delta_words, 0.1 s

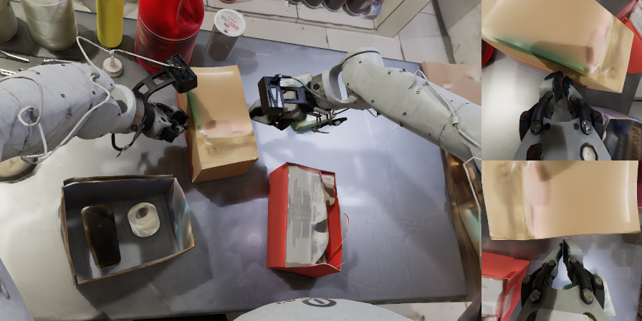R 261 761 395, -66 75 -7, -16 -4 99, 0. L 104 767 353, 70 68 22, 53 -29 -80, 0. Camera 857, 27 90 35, 96 -29 0

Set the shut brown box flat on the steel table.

R left 14 down 6 near 4 tipleft 2 L right 11 down 4 away 2 cw 1 tipright 2
